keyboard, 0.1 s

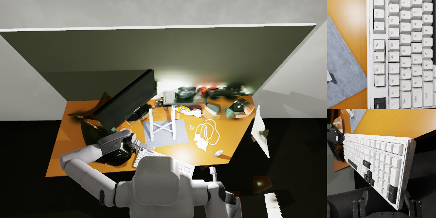R 184 1215 80, -74 56 37, 58 81 -7, 70. L -175 1245 301, 12 99 -5, -33 -1 -95, 0. Camera 1258, 1 89 46, 100 -1 0

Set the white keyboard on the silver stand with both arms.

R> a1 w1 L> d1 s1
